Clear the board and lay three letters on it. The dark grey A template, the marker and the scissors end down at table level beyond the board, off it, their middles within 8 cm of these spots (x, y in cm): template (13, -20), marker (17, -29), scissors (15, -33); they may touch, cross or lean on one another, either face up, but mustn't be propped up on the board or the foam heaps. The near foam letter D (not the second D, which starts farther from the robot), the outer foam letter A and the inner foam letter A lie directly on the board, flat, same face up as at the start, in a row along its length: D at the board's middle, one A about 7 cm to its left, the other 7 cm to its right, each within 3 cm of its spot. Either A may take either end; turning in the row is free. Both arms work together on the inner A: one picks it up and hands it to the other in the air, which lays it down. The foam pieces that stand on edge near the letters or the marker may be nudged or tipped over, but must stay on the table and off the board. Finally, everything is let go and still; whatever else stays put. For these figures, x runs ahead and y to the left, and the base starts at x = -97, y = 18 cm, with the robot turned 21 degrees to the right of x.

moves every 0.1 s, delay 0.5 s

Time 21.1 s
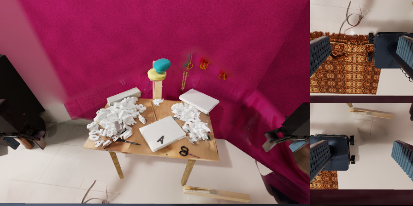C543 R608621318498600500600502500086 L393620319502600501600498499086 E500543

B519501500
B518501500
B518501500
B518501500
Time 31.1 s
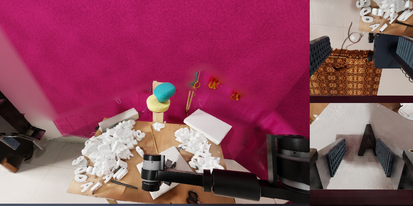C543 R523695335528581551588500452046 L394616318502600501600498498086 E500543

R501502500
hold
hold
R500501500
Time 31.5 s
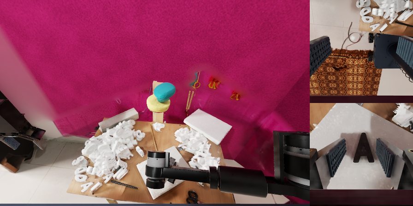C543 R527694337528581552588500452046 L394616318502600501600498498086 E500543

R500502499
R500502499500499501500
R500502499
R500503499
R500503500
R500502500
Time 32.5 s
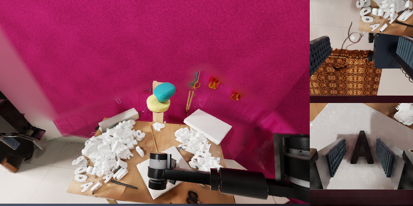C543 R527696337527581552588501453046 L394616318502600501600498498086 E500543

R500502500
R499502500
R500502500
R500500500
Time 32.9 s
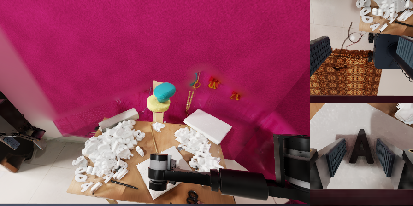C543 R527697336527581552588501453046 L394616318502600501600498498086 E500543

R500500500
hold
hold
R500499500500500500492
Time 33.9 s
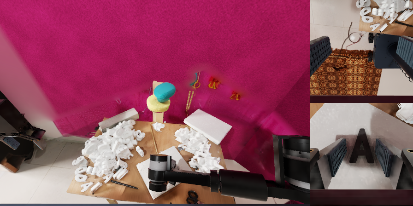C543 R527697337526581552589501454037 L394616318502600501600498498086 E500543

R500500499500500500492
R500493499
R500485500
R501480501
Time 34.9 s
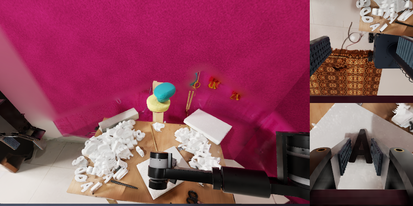C543 R527691336527581552589501453030 L394616318502600501600498498086 E500543

R489483504499497500500
R477484515499488501500
R470490525499480501500
R465495536499475501500
R461499542498471500500
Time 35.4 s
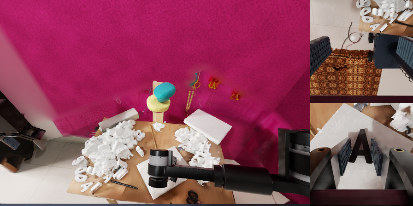C543 R526688336527582551589500454030 L394616318502600501600498498086 E500543

R472510546498471500500
R482520547498472501500
R497527539498477501500
R505528531498480500500
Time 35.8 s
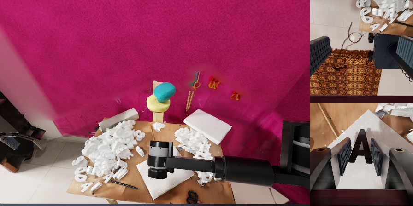C543 R513684346510583555598500481030 L394616318502600501600498498086 E500543

R506526522498488500500
R504524517499495501500
R499519509
R498515505
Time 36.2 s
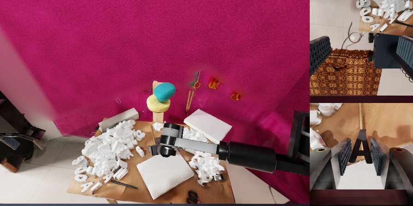C543 R504689362489584553598500519030 L394616318502600501600498498086 E500543

R498507502500500500514
R499501500500500500510
R500500500500500500507
hold
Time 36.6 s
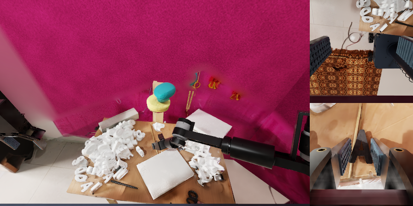C543 R507701372481585549594500535030 L394616318502600501600498498086 E500543

hold
hold
R502491494
R504482488
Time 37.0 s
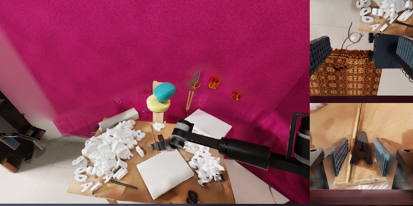C543 R507702373481585549594500535039 L394616318502600501600498498086 E500543

R511478479499495500504
R516476472499490499500
R521481461499485499511
R528486454498481499509
R533495450497479499513
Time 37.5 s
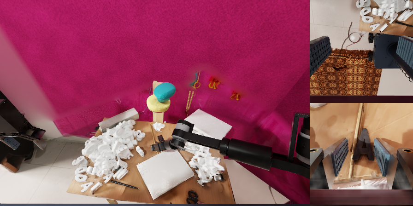C543 R507699369481585549594501535039 L394616318502600501600498498086 E500543

R532500448497479499509
R534505449498480498513
R532506447498480498510
R532508447498480498513
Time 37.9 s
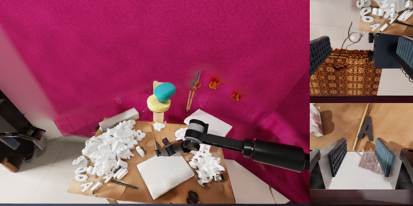C543 R514690354472586542583500556048 L394616318502600501600498498086 E500543

R531509447498481498509
R528509451498489499512
R526508457498497500508
R522511464499499500509
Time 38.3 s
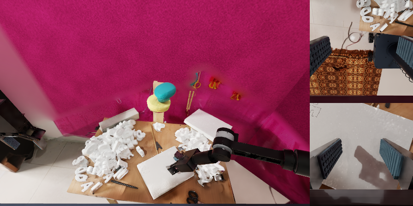C543 R526691331462588529559500580061 L394616318502600501600498498086 E500543

R518514469500500500506
R511517480
R506519490
R502511496
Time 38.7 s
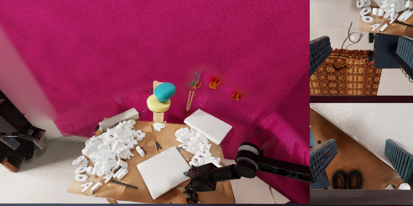C543 R537694311459589519544501590073 L394616318502600501600498498086 E500543

R500503498
hold
hold
hold
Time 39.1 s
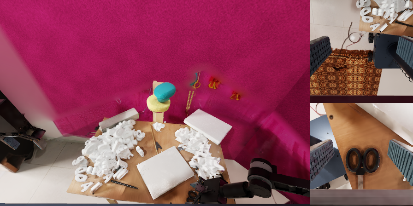C543 R542701302458589519543501590077 L394616318502600501600498498086 E500543

hold
R504503501
R508505501500499500500
R505508501
R499509502
R498505501500500500477
R499501500500500500477
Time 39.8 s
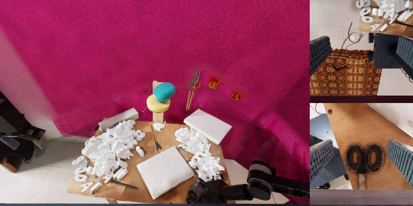C543 R542702302458589519543501590077 L394616318502600501600498498086 E500543

R500500500500500500483
R500500500500500500492
R500500500500500500492
R500500500500500500492
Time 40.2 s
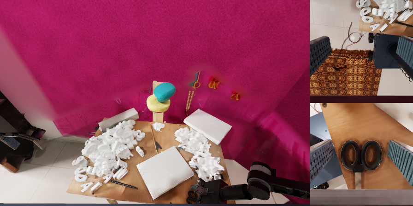C543 R543705302458589519542501591072 L394616318502600501600498498086 E500543

R500492500
R500485500
R501480500
R501477501
R500486501
R500496501
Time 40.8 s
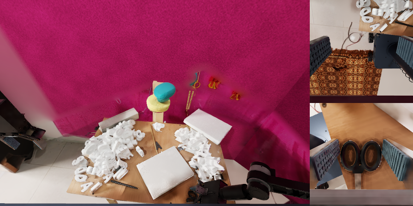C543 R544704302459589519542501591063 L394616318502600501600498498086 E500543

hold
hold
hold
R495498510500500500506
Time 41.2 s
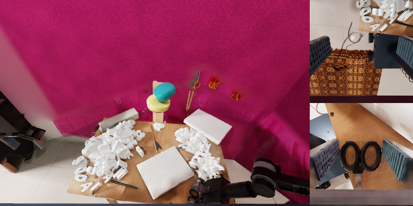C543 R543696302458589519542501591063 L394616318502600501600498498086 E500543

R490495520
R484491530501504501500
R480489538501508502500
R476488547502511502500
R473486553503514503500
R473485556504514503500
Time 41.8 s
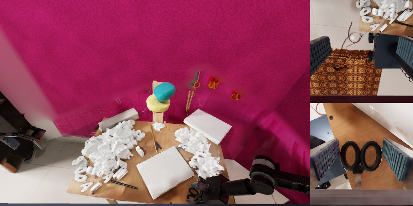C543 R542696306458589519543501590064 L394616318502600501600498498086 E500543

R475486557503514503500
R476488559503514503500
R478489559504515503500
R481490560504515503500
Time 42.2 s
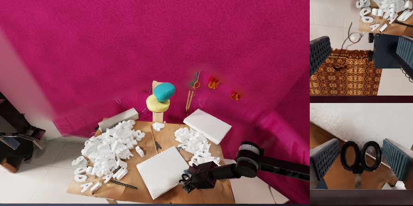C543 R533691325459587527558501581064 L394616318502600501600498498086 E500543

R484491561504514502500
R488493562504515502500
R491495562504515502500
R493499558504512501500
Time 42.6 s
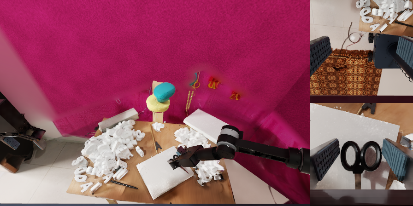C543 R524687350464584540576502565063 L394616318502600501600498498086 E500543

R492501557503509501500
R493513544501504501500
R494524532
R496528517
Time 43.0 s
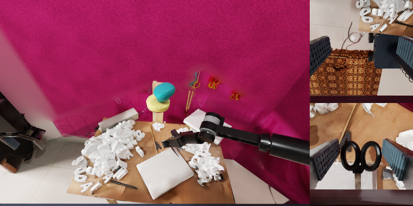C543 R521685376472581552589501546063 L394616318502600501600498498086 E500543

R497528506
R497522501
R498516499
R498508499500500500514
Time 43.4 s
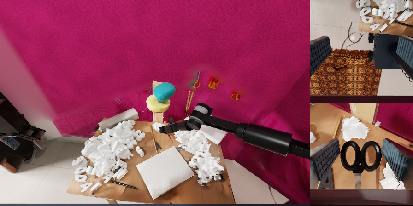C543 R520690397476579557592500539063 L394616318502600501600498498086 E500543

R499502499500500500510
R499500499500500500508
hold
hold
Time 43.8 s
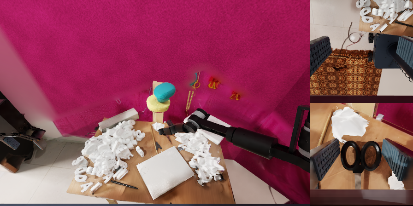C543 R519699399476579557592500539063 L394616318502600501600498498086 E500543

hold
R501491495500499500500
R502482490500498500500
R501482477498491498500
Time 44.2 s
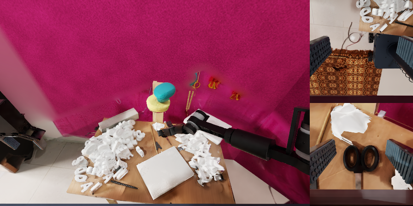C543 R519700398476579557592501538072 L394616318502600501600498498086 E500543

R499485466497484497500
R496489454495479497495
R494493447494475496495
R492495444493473496495
R490495441493472495491
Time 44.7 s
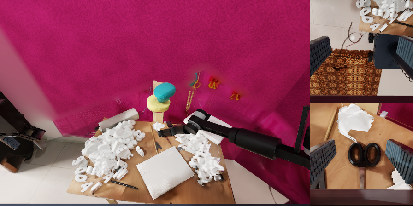C543 R518695392473580554589500545072 L394616318502600501600498498086 E500543

R485496442495472494491
R481497445496472494491
R474499448497478495491
R467500449498485496491
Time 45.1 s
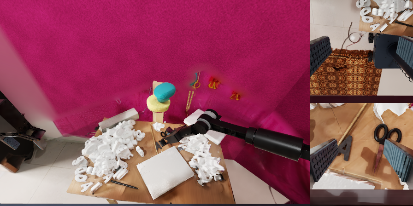C543 R515691371461586534566499575066 L394616318502600501600498498086 E500543

R461502452499492498491
R457503456500497500494
R454505461500499500491
R452505463500499500491
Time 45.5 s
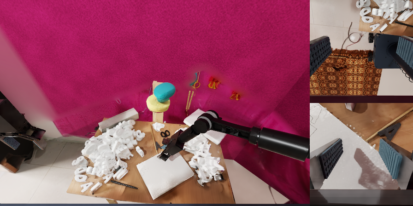C543 R507690348460591513532500595054 L394616318502600501600498498086 E500543

R456506467500499500492
R459506471
R466509477500499500494
R470511479
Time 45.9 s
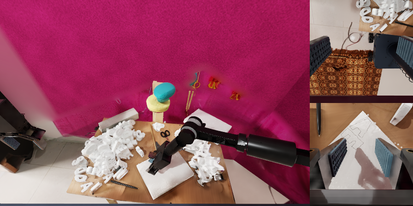C543 R489691329460591510526501597037 L394616318502600501600498498086 E500543

R481515488
R488517493
R495511497
R500503500
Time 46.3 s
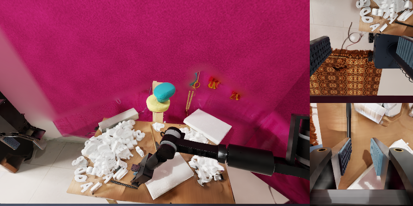C543 R472694317460591509524501597029 L394616318502600501600498498086 E500543

hold
hold
hold
R503503501
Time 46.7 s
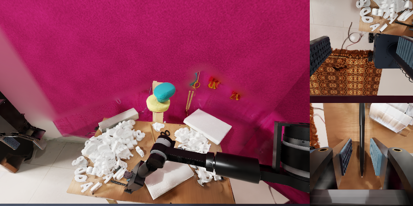C543 R467701314461592509525501597028 L394616318502600501600498498086 E500543

R506506503501499500500
R503508502
R498510501
R497505500500499500472
R499501500500500500472
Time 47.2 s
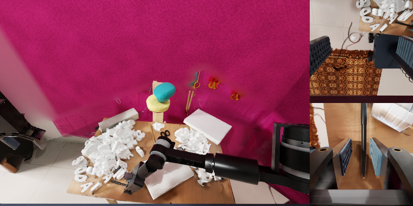C543 R466701314460591509524501597028 L394616318502600501600498498086 E500543

R500500500500500500484
R500500500500500500493
R500500500500500500493
R500500500500500500493
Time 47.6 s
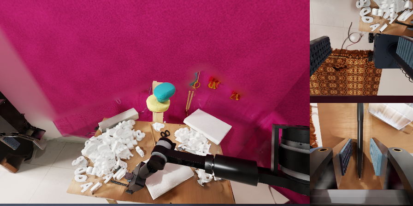C543 R467704315460591510523500597016 L394616318502600501600498498086 E500543

R500492500
R500484500
R500479501
R501478501
R500487500
R500496500
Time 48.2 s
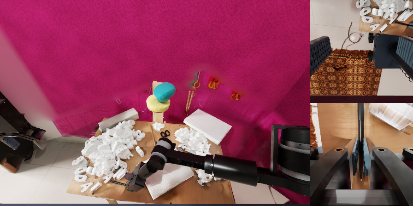C543 R467703315461591509523500597008 L394616318502600501600498498086 E500543

hold
hold
R501489501500500500506
R503478502
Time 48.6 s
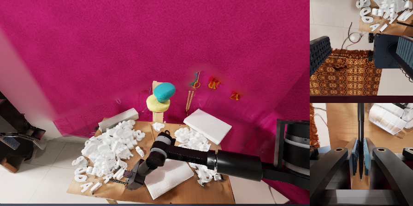C543 R467695315460591510523500597008 L394616318502600501600498498086 E500543

R515474508
R528475514500501500500
R542484520500511502500
R553493526501521504500
R559498529503526504500
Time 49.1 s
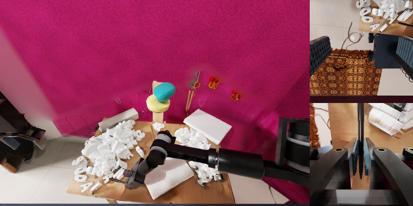C543 R467691315460591509523500597008 L394616318502600501600498498086 E500543

R559499529503529504500
R558500531504529504500
R557501534505529504500
R550502540505530503500
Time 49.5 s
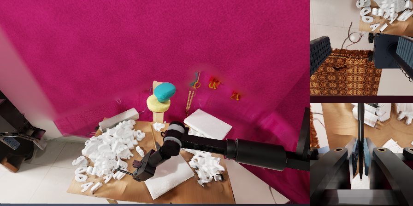C543 R483683323459590516539501592008 L394616317502600501600498499086 E500543

R545503545505530503500
R527504552505523502500
R513507558504518501500
R494507556502509501500
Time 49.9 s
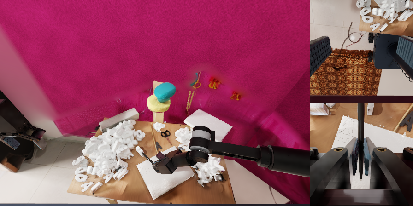C543 R508683336466586538576501565008 L394616318502600501600498498086 E500543

R484508552
R482512545
R484515536
R488520524
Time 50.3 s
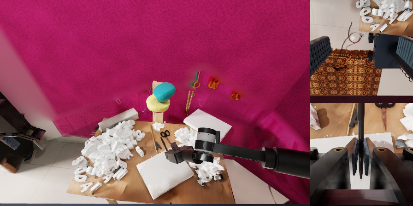C543 R521686357480583553594501533008 L394616318502600501600498498086 E500543

R492522513
R495519505
R498516500
R499508499500500500514
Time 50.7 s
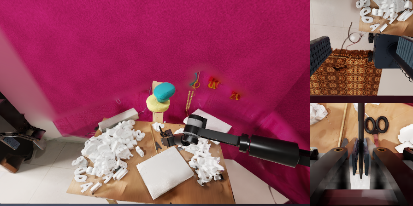C543 R516691377481582554595501532008 L394616318502600501600498498086 E500543

R500502500500500499510
R499500500500500500507
hold
hold
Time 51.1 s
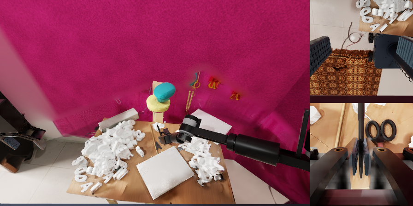C543 R513699381480582554595502532008 L394616318502600501600498498086 E500543

hold
hold
R505493495500498500500 L505509505500498500500
R511486489499497500500 L510518510500495500500
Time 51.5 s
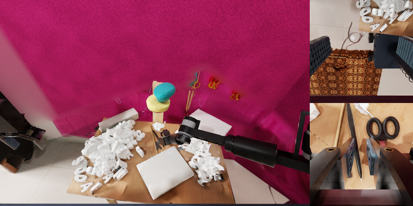C543 R513699381481582554595501532018 L394616318502600501600498498086 E500543

R520482484498488499500 L514527514498485500495
R525479480498478498500 L517532516497475500495
R531479478497474498509 L518533515497471500491
R531478476496472499509 L517532514498468499495
R532479475496473499513 L517532513498467499494
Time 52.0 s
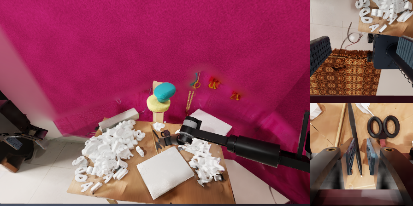C543 R515697378479582553594501534018 L396619319502600501600498502086 E500543

R533481474496473498508 L517532511497468499500
R532484473497472497511 L518532509497468498493
R532485473497472497507 L519533507498467498495
R531488474497474497510 L518534504498468498493
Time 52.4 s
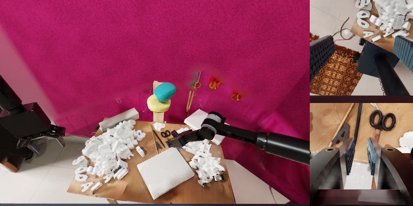C543 R526689368464585538572499569024 L403633326503600498589498545076 E500543

R529490476498475497507 L517533502498468498500
R525491478499484498505 L518533499499468497494
R521493482499493499500 L518533496500468497500
R513497490500496499500 L517533491500467497493
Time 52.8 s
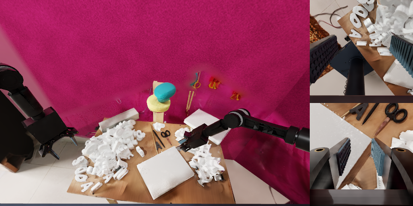C543 R539681356456588517534500594035 L411646330507600497555499584069 E500543

R504499498 L516532488500468497495
L515531486500468497493
L515531484500467497500
L515531482501468498493
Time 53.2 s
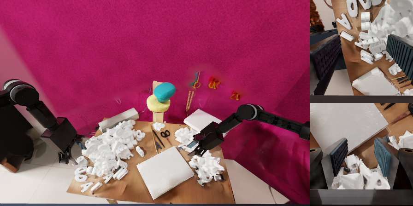C543 R550678346456590503509501600041 L419661330512599500506499600062 E500543

L516532482502468498495
L515533484501477499494
L513534485501487499500
L509529490501494499500
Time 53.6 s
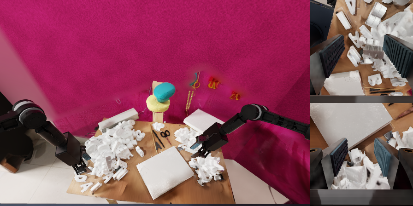C543 R551678346456590503508501600040 L426674325515599507456501590054 E500543

L504524495
L501512499
L501503499
hold
